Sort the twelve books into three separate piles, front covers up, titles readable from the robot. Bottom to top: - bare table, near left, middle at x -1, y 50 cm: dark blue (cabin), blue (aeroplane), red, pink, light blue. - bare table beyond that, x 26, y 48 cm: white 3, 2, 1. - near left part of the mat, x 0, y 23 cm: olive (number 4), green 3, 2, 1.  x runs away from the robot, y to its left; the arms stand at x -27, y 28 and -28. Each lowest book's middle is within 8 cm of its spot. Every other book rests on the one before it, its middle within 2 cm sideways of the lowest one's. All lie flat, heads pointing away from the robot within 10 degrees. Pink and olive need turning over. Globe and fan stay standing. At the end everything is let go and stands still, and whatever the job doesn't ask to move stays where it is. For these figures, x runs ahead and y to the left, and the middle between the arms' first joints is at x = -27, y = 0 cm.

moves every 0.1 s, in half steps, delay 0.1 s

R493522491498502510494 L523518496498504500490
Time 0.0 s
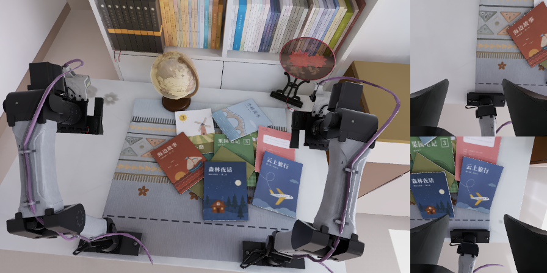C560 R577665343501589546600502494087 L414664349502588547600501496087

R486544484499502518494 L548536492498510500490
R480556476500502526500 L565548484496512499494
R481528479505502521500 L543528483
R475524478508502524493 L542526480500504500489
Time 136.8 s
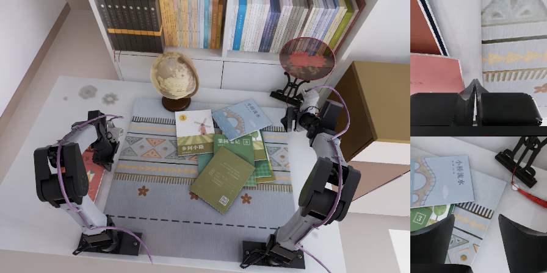C560 R586706396469548582594502534070 L408739348503600502599497486000

L483490517
L483490519504504499500
L487488520506504499500
L491486521506504499500
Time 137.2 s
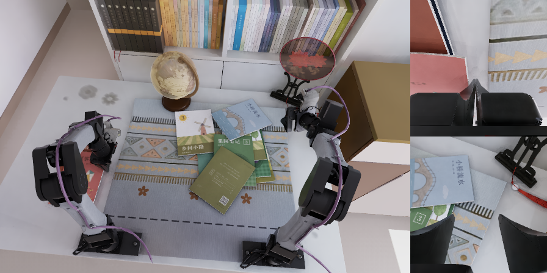C560 R586706396469548582594502534070 L406739348503600502599497486000

L492486521506504501500
L495486519506504501500
L495486519506504501500
L495486519506504501500
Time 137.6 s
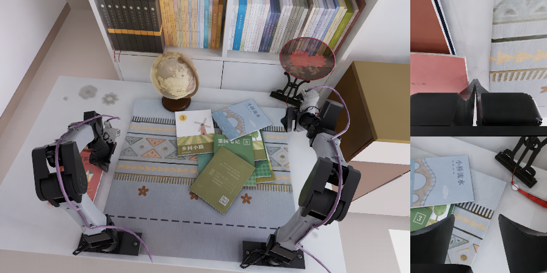C560 R586706396469548582594502534070 L406739348503600502599497485000

L495488517
L498492510
L499496504
hold
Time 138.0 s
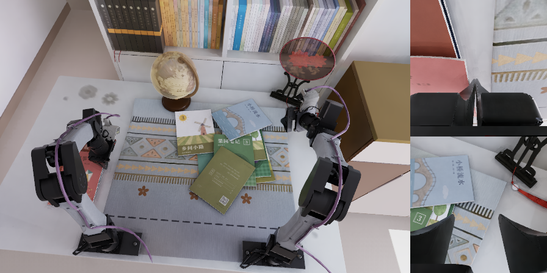C560 R586706396469548582594502534070 L405738350502600504599498484000

hold
L508494499
L516490499
L523464498
L529438499
L527400507506498501500
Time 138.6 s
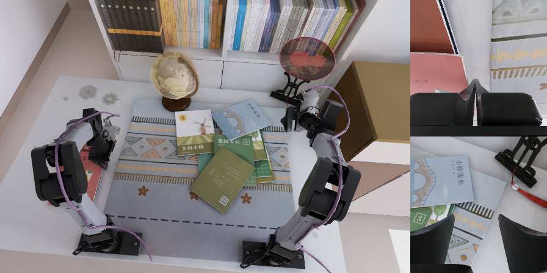C560 R586706396469548582594502534070 L407733348504600499598496483000

L524372514512498502500
L517380517514498502500
L516398515514498502500
L515416507508498501500
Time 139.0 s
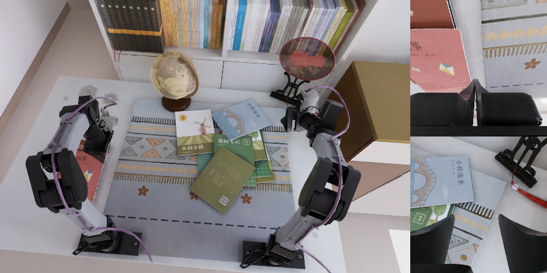C560 R586706396469548582594502534070 L408716349503600502599497483000

L515420505506498501500
L513442506508498501500
L511468506510498502500
L512486498
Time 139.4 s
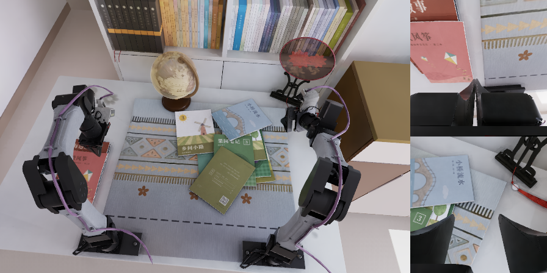C560 R586706396469548582594502534070 L408708350503600503599498484000

L513488496
L513488496
L513488496
L511490496
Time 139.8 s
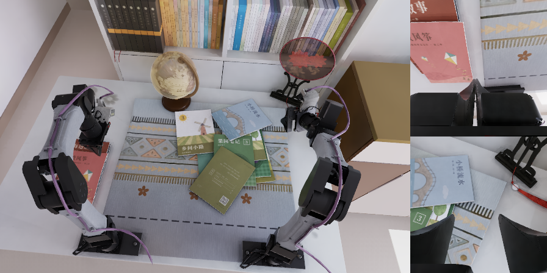C560 R586706396469548582594502534070 L409707350503600504599498484000

L507496495
L505502495
L503504496
L501506494
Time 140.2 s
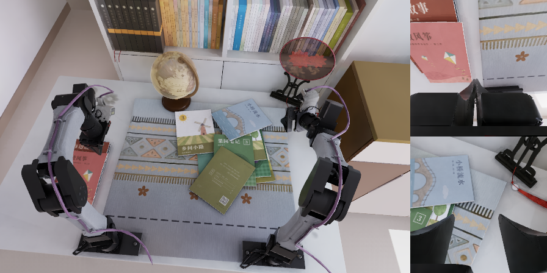C560 R586706396469548582594502534070 L410706350503600506599498484000

L501506496
L501504496
hold
hold
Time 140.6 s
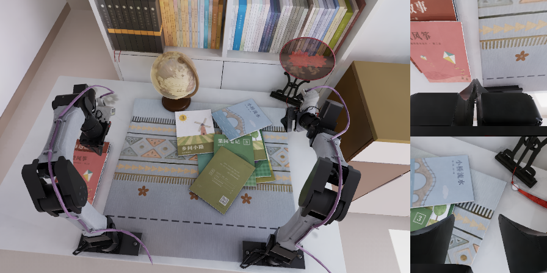C560 R586706396469548582594502534070 L410706350503600505599498484000

L479512480502498500500
L457520463506496501500
L447520455508496501500
L439518453512496504500
L439522450511498506500
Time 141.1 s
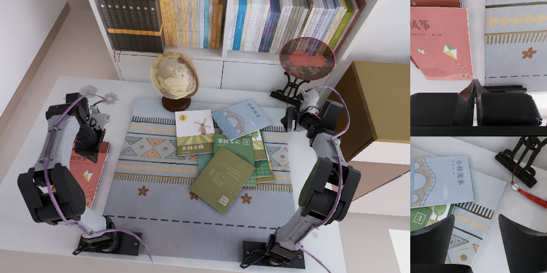C560 R586706396469548582594502534070 L404710342501600508599499489000

L446522449509498506500
L446522445509498508500
L447522443511498510500
L451522443509500510500
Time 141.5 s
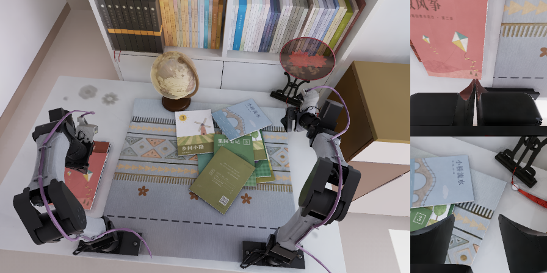C560 R586706396469548582594502534070 L396714333498599513600503494000

L455522440506500511500
L456526436506500513500
L460524437504498513500
L462524435502498514500
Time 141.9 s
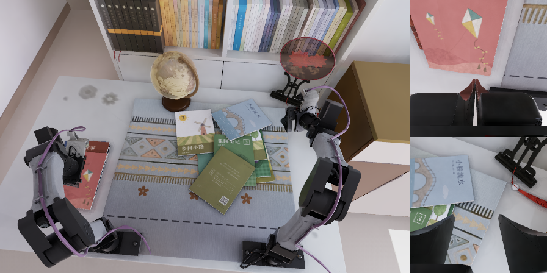C560 R586706396469548582594502534070 L390719322492598517600508498000

L465526431501498516500
L469524432499498516500
L476542460498502512500
L484556489499504508500
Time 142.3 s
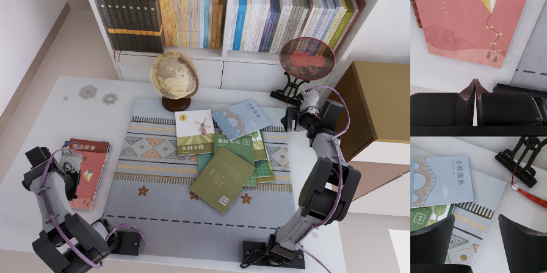C560 R586706396469548582594502534070 L386723312483597519599517501000

L492564499
L497546495494502497500
L499524496494502497500
L496510499
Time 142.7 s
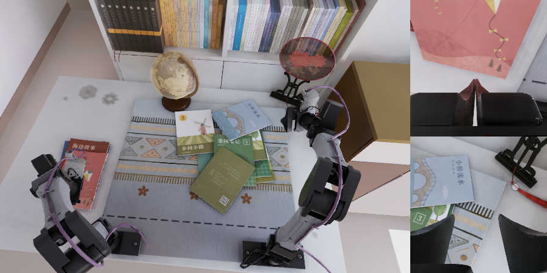C560 R586706396469548582594502534070 L386731312483597518599517500000

L493520503
L495532505
L498538502
L500530500
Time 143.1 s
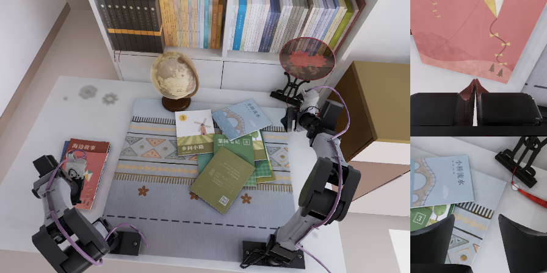C560 R586706396469548582594502534070 L385735313483597519598518500000

L500524500
L500522502
L500524502
L500524500
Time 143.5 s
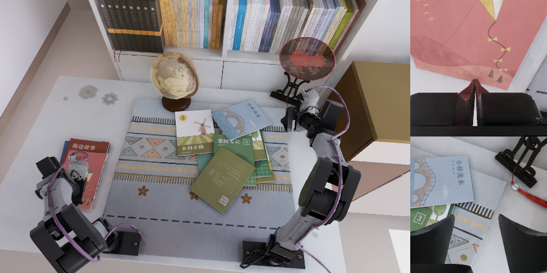C560 R586706396469548582594502534070 L385737313482597519598518500000

L500524500
L500522500
L500516500
L502512498
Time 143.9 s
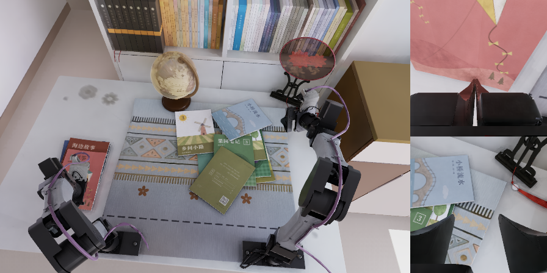C560 R586706396469548582594502534070 L385739313482597518598519500000

L502510498
L502510498
L502510498
L502508498
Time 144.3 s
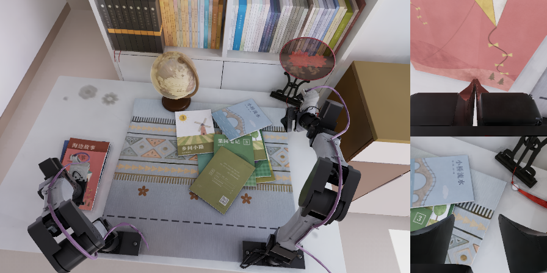C560 R586706396469548582594502534070 L385740313482597518598518500000

L502506498
L502504498
hold
L503502509
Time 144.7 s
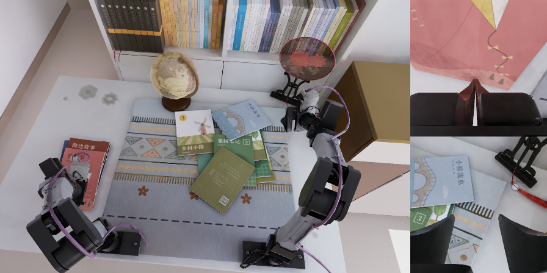C560 R586706396469548582594502534070 L385740313482597517598518500000

L505502519
L506500527
L505496531
L504496535507498497500
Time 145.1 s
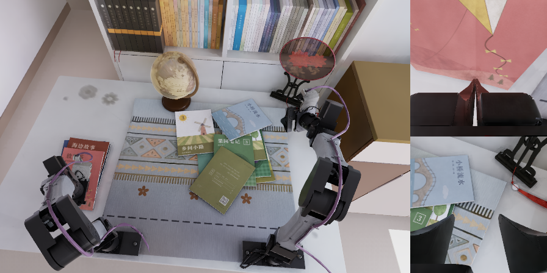C560 R586706396469548582594502534070 L385741313480597513598520499000

L505494541511500496500
L506494548513500494500
L508494552513502492500
L507494554516504490500
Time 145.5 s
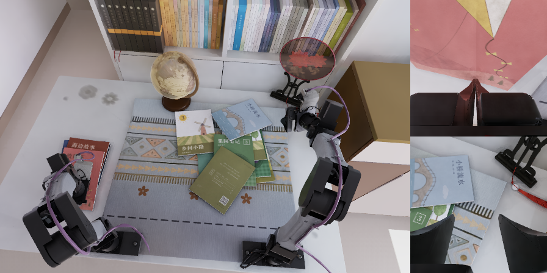C560 R586706396469548582594502534070 L385741313478597508598522500000

L509494554520504491500
L509494556522504489500
L509494554522504489500
L509494554522506489500
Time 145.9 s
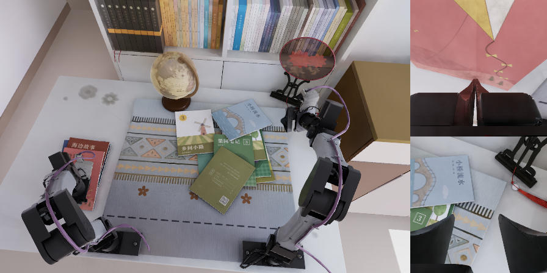C560 R586706396469548582594502534070 L385741313478597507597522500000

L509494554522506489500
L509494554522506489500
L509494554522506489500
L509494556522506489500
L509494554522506489500
L509494554522506489500
L504490525522506489500
L501486496522506487500
L501484492522508489500
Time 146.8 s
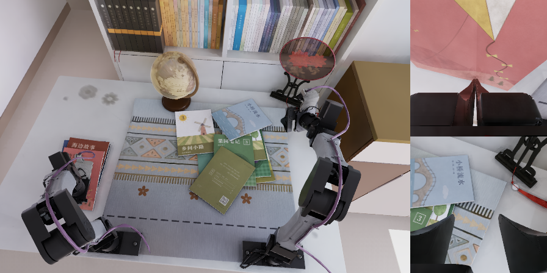C560 R586706396469548582594502534070 L385740313480597512598520502000

L500460486515508494500
L501440484507508495500
L497404516506506499500
L483370564513506506500
